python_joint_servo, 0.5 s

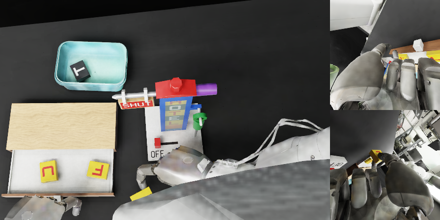R joints 87 -17 -52 95 -68 -50 -9, 273 81 60, -20 62 -75, -95 -31 0, 13, tips -41 -85 194, -41 -105 194, -24 -79 96, -4 -83 91, 16 -88 80. L joints 32 -79 11 109 -113 -22 -2, 243 237 55, -4 -35 -94, 99 -15 1, 15, tips -41 82 194, -41 104 193, -25 76 99, -5 79 94, 14 82 84. Camera 191 54 871, 31 -5 -95, -17 -99 0
right.servo_j([1.514, -0.294, -0.913, 1.650, -1.191, -0.875, -0.161])
right.gripper.move(0.013)
right.move_thumb(-0.041, -0.085, 0.194)
right.move_index(-0.041, -0.105, 0.194)
right.move_middle(-0.024, -0.079, 0.096)
right.move_ring(-0.004, -0.083, 0.091)
right.move_little(0.016, -0.088, 0.080)
left.servo_j([0.552, -1.385, 0.189, 1.898, -1.974, -0.387, -0.042])
left.gripper.move(0.015)
left.move_thumb(-0.041, 0.082, 0.194)
left.move_index(-0.041, 0.104, 0.193)
left.move_middle(-0.025, 0.076, 0.099)
left.move_ring(-0.005, 0.079, 0.094)
left.move_little(0.014, 0.082, 0.084)

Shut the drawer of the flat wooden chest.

right.servo_j([1.481, -0.326, -0.866, 1.648, -1.256, -0.841, -0.189])
right.gripper.move(0.009)
left.servo_j([0.544, -1.323, 0.177, 1.808, -1.991, -0.397, -0.030])
left.gripper.move(0.016)
left.move_thumb(-0.041, 0.083, 0.193)
